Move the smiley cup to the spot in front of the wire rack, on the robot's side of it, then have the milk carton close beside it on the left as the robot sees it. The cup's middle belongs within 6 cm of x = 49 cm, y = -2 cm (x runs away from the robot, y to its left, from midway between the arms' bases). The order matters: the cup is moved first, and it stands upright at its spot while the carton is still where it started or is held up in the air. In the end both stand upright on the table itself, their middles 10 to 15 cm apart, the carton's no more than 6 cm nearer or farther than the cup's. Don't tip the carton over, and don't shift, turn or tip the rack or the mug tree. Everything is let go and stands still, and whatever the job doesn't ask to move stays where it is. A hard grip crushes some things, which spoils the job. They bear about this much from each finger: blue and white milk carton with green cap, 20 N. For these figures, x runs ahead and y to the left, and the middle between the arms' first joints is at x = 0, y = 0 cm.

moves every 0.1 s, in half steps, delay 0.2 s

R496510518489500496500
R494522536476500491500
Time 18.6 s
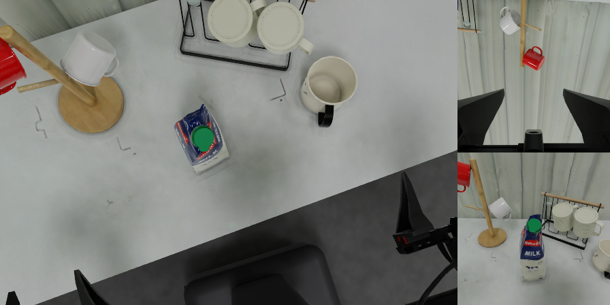C581 R569627266469510595405498469084 L444624229469507595405507469084

R491528561462498487494
R488530576455498484494
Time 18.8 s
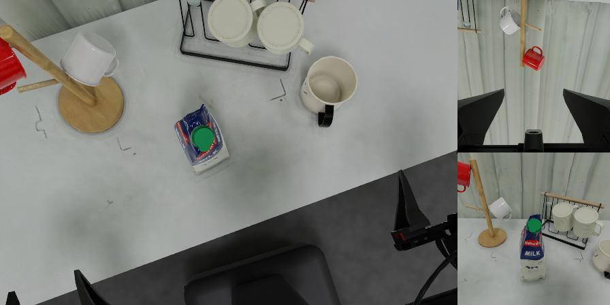C581 R568631270470523593405498470083 L444624229469507595405507469084

R484538588448496479491
R483544589442496477494
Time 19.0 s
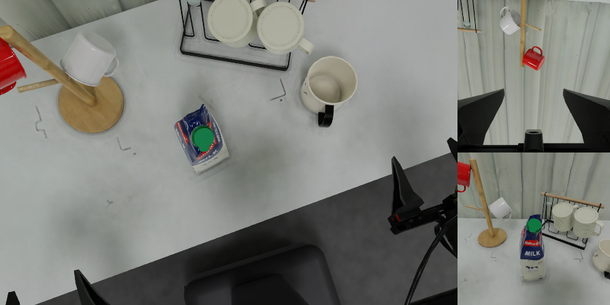C581 R567634278471540587405498469078 L444624229469507595405507469084

R485554588439498476492
R489560585434498476495
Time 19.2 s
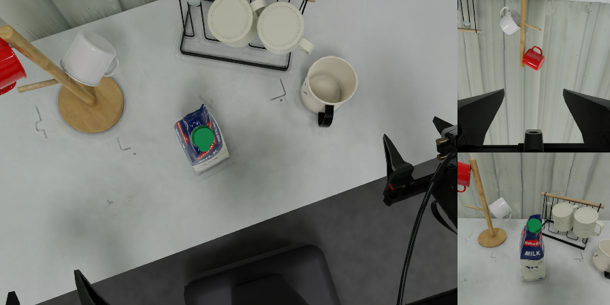C581 R565636285473553580405499469074 L444624229469507595405507469084

R490564581432498476493
R491566578433498474495
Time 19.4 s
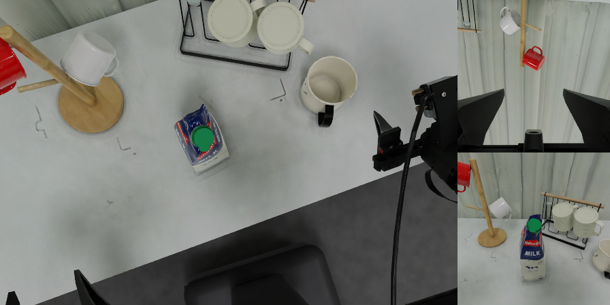C581 R563641294477570567405499468069 L444624229469507595405507469084

R494576566431498473493
R495582556429498473500
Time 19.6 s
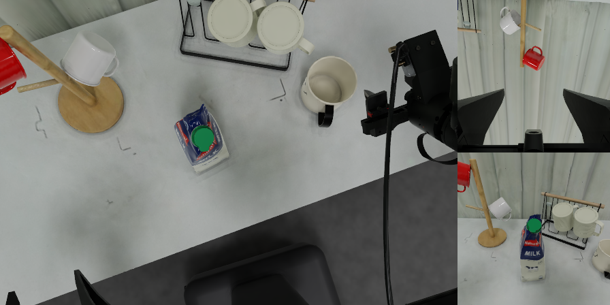C581 R562646303481584551405499468065 L444624229469507595405507469084

R496584535435496475500
R500582519440496477500
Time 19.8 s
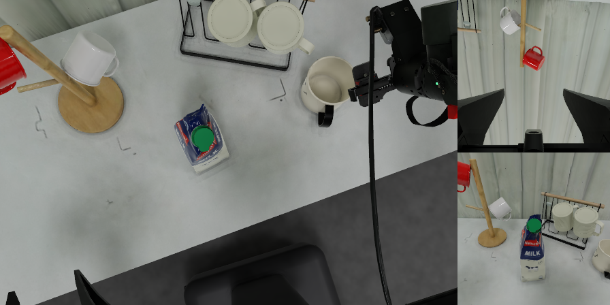C581 R560654312490595528406500467061 L444624229469507595405507469084

R503564503453498483500
R506550496464498487500
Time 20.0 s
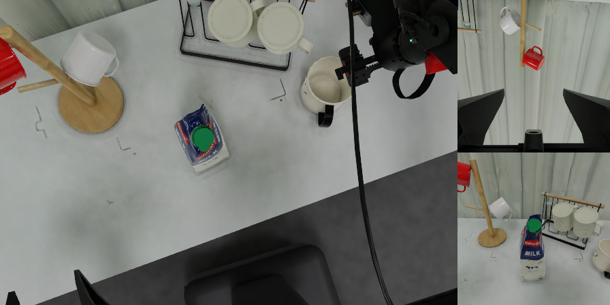C581 R559661315495599513406500466061 L444624229469507595405507469084

R505528491478500490500
R505518491487500493500
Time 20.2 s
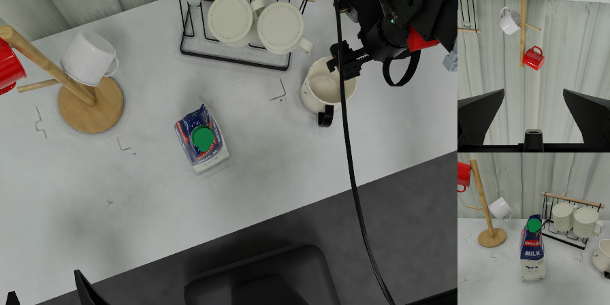C581 R559664315498600504406499466061 L444624229469507595405507469084

R505510491493500495500
R505510493
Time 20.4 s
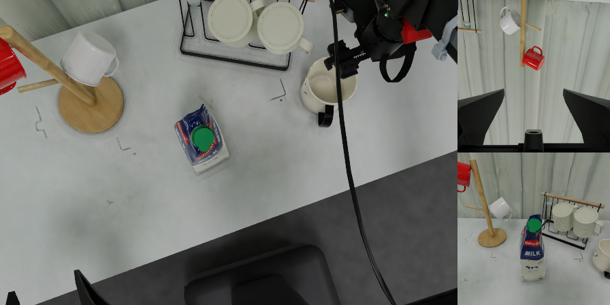C581 R559665315499600502406500466061 L444624229469507595405507469084

R505512493
R505512493
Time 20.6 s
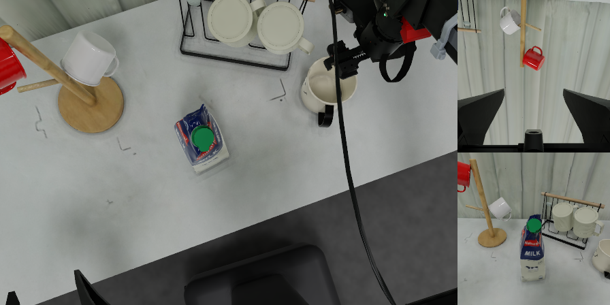C581 R560665315499600501406500466061 L444624229469507595405507469084

R504508495
R503504497
hold
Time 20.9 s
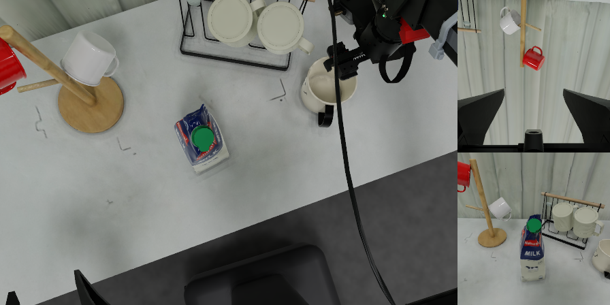C581 R560666314500600500406500466061 L444624229469507595405507469084

hold
hold
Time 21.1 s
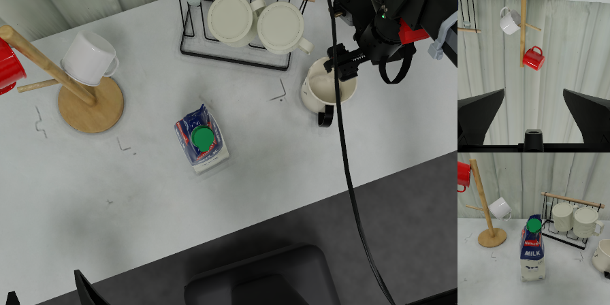C581 R560666314500600500406500466061 L444624229469507595405507469084

R499516502
R499532502
R499550504
R498556506
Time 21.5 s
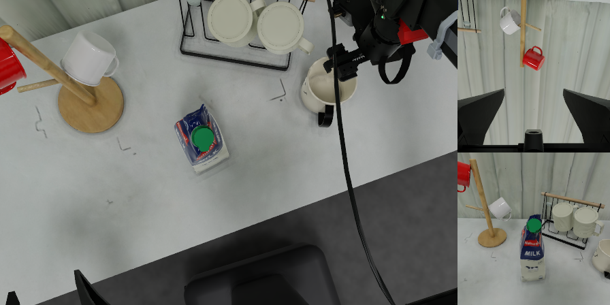C581 R560669314500600499406500466061 L444624229469507595405507469084

R497546508
R498536506
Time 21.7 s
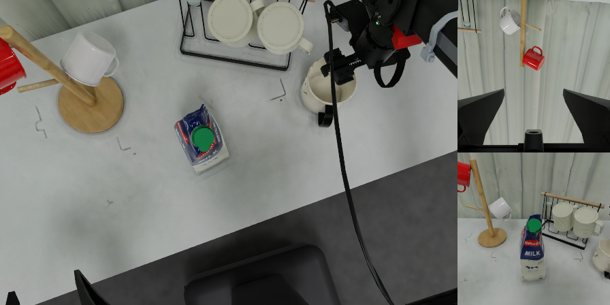C581 R560674315500600499406500466061 L444624229469507595405507469084

R499518504502500501460
R497508501502500501460
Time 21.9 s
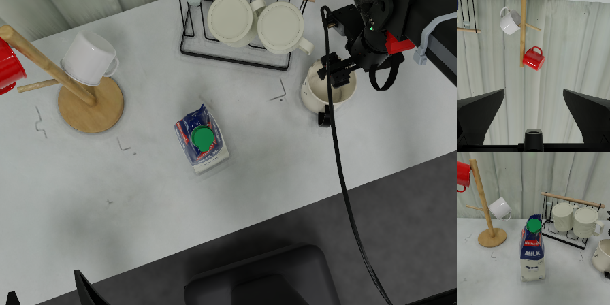C581 R560677315500600499406500466061 L444624229469507595405507469084

R498502499502500501460
R500500500502500501473
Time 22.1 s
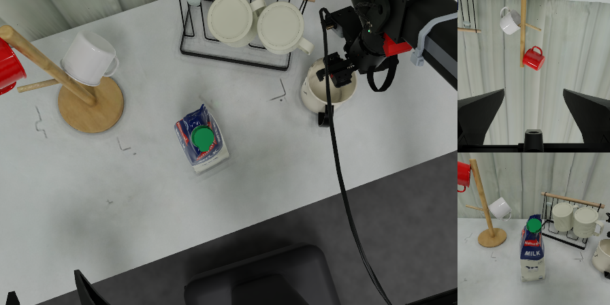C581 R560678315500600500406500466021 L444624229469507595405507469084

R499498502502500501486
R499496504
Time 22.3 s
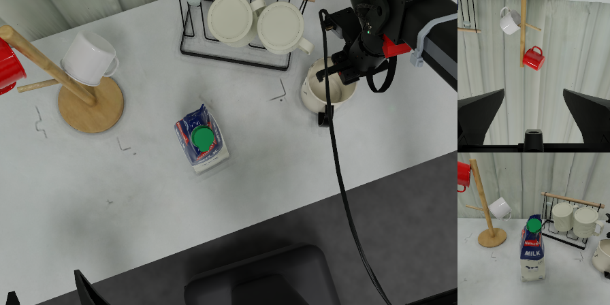C581 R560678315500600499406500465002 L444624229469507595405507469084

R499496502
hold
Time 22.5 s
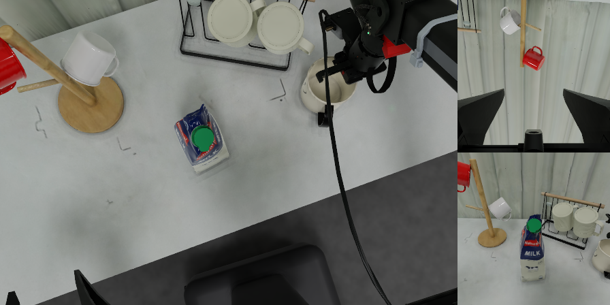C581 R560678315500600500406500465002 L444624229469507595405507469084

R501478490
R507460475
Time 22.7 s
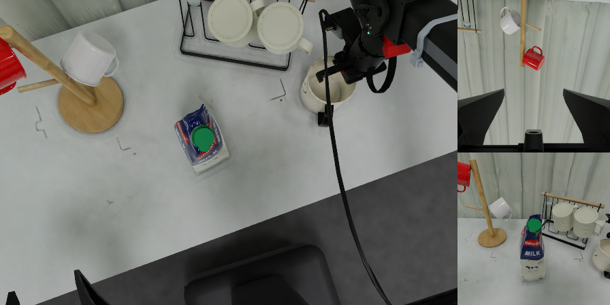C581 R560678315500600500406500465002 L444624229469507595405507469084

R508454471
R508458473
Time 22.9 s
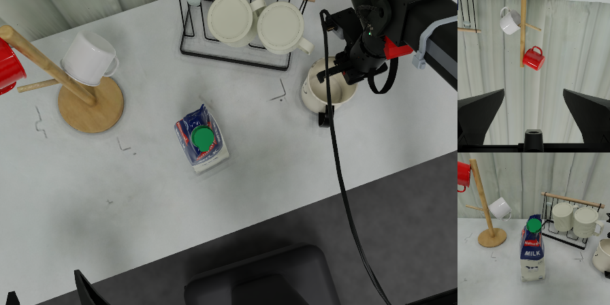C581 R560675313500600501406500465002 L444624229469507595405507469084

R506480483
R503492491
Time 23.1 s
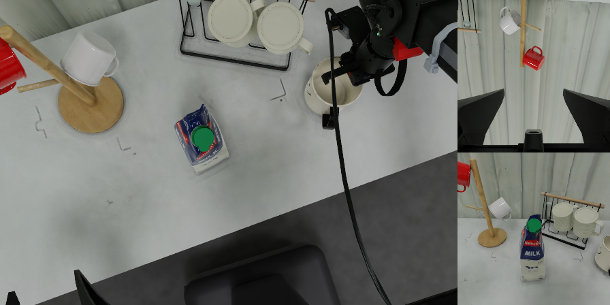C581 R561670311500600501406500465002 L444624229469507595405507469084

R501500496
R501500496
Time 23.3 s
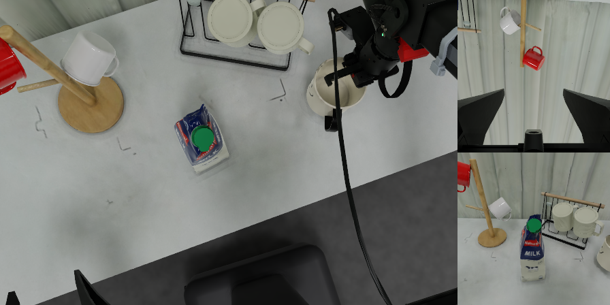C581 R561670310500600501406500465002 L444624229469507595405507469084

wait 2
R493500491497512501499
R483500483497524501499
R468500471497542501499
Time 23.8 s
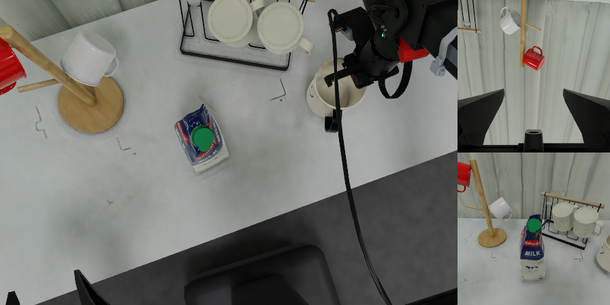C581 R561670310500600501406500467002 L444624229469507595405507469084

R457498466500556500499
R449498465500566500499
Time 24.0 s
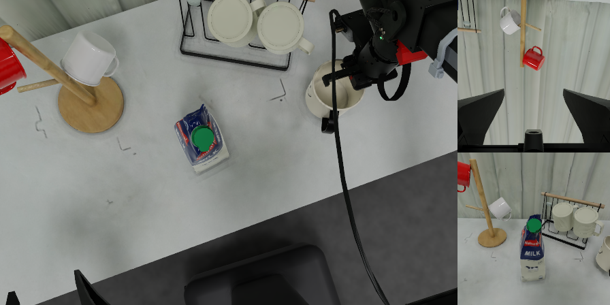C581 R559670307501600499403501478002 L444624229469507595405507469084

R448498469502572501499
R447498470500574500499
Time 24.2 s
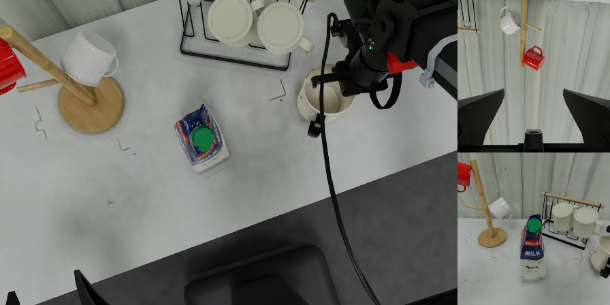C581 R554670303501600499400501496002 L444624229469507595405507469084

R446498472500576500499
R437500473500576500499
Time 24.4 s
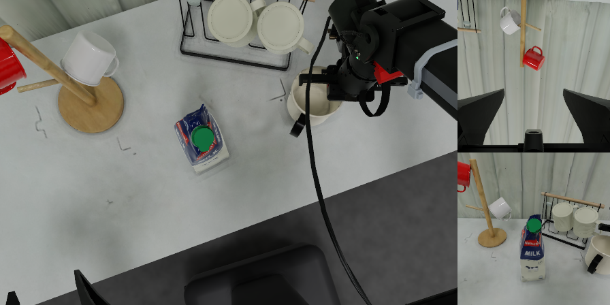C581 R548670300502600499403502523002 L444624229469507595405507469084

R433500474500576500499
R418500479500574500499
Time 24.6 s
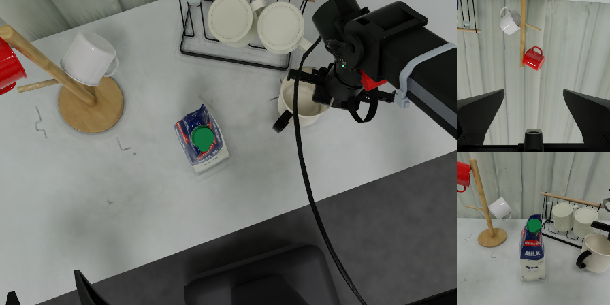C581 R542669297502600499410502544002 L444624229469507595405507469084

R407504486500576500499
R404508489498576499499
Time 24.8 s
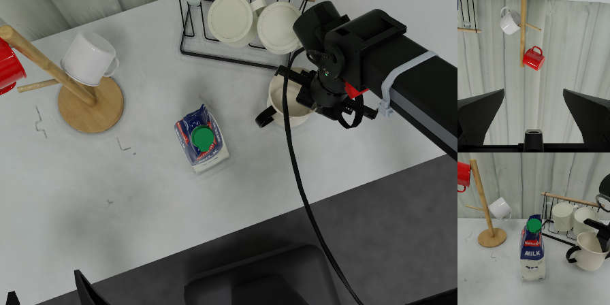C581 R536669296501600499419501558002 L444624229469507595405507469084

R403508491497574497499
R423512496497566497499
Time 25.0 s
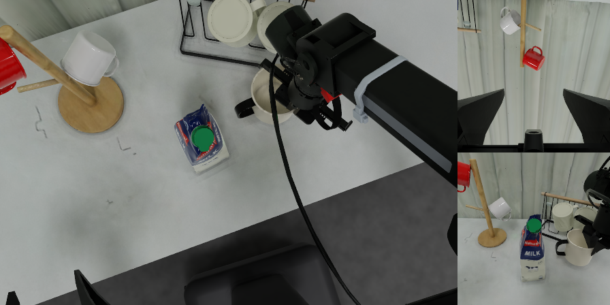C581 R526669295500600499433501574002 L444624229469507595405507469084

R441518494498558495499
R463528495498538495499
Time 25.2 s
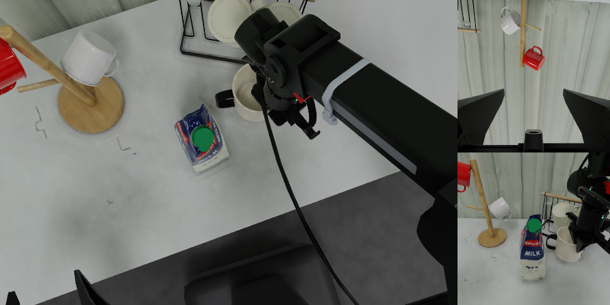C581 R516670295500600499449501586002 L444624229469507595405507469084

R473538497498520495499
R486542497499508496499
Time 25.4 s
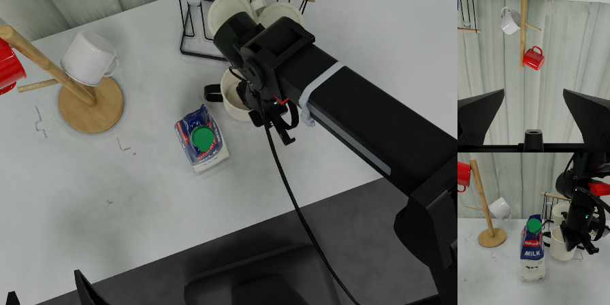C581 R511672295500600498462502593002 L444624229469507595405507469084

R492542499
R497526501
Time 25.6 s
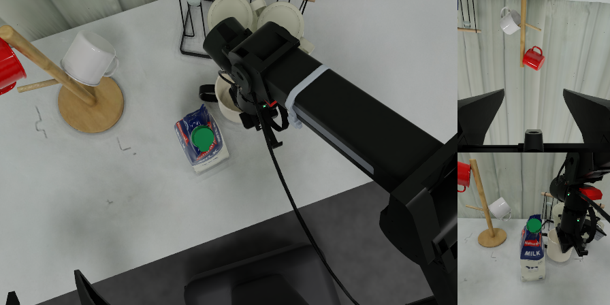C581 R510676294501600498464502593002 L444624229469507595405507469084

R502516501
R504508499
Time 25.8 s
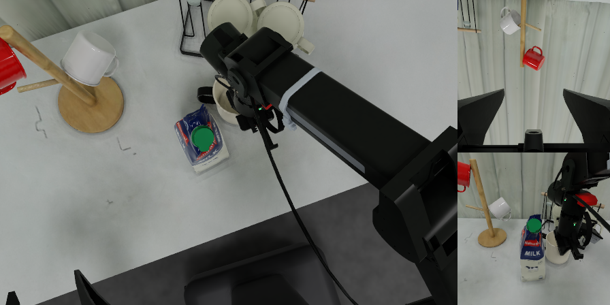C581 R509677295501600498464502593002 L444624229469507595405507469084

R504506499
R504508499
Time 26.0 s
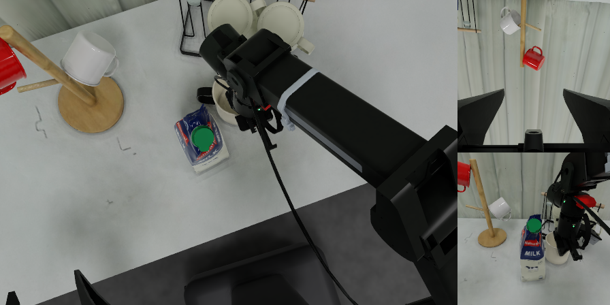C581 R509678295501600498465502594002 L444624229469507595405507469084

R504508499
R504506499
R503502499
R503502499
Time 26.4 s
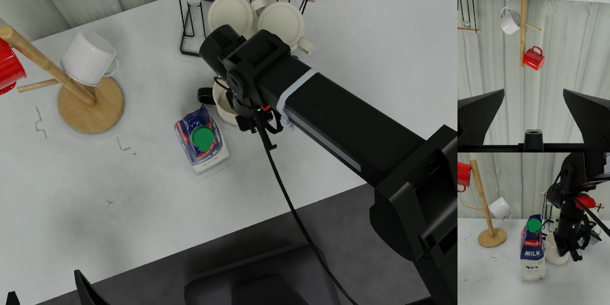C581 R509678295501600498465502594002 L444624229469507595405507469084

hold
hold
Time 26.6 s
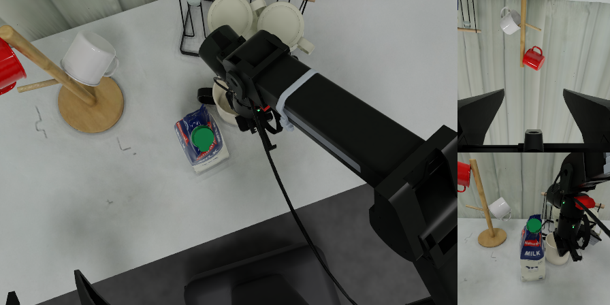C581 R509678295502600498465502594002 L444624229469507595405507469084

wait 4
R503502499498500499539
R502502501498500499539
R500500500499500502528
R497496501501500503509
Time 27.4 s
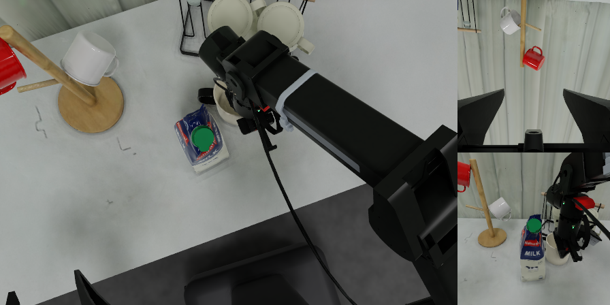C581 R510679294503600498465503594032 L444624229469507595405507469084

R497496501
R495494502
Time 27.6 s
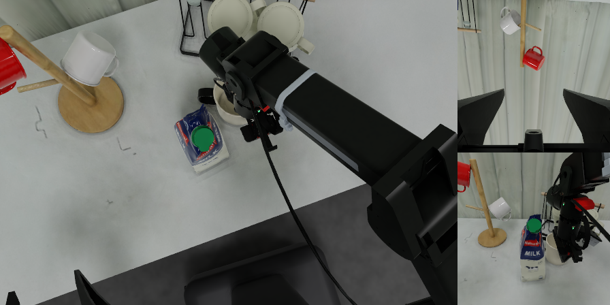C581 R510679294503600497465504594040 L444624229469507595405507469084

R497494503
R497476501 L501498522500502500500
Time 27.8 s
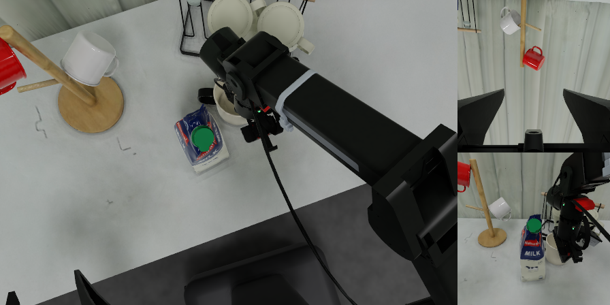C581 R510679294503600498465503594040 L444624229469507595405507469084

R500458500 L501494545497504501500
R504428499 L515492571499506502500
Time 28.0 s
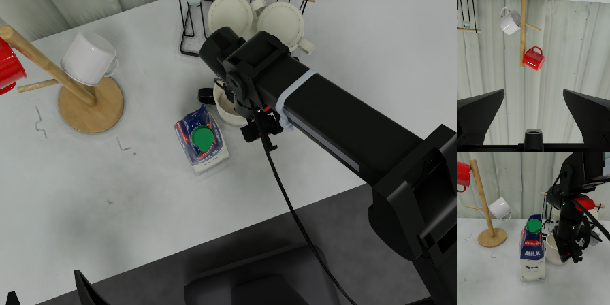C581 R510677295502600498465502594040 L445626231471510595405506470084

R510412497 L527488584503506503500
R542416490500490494509 L553500576507506505500
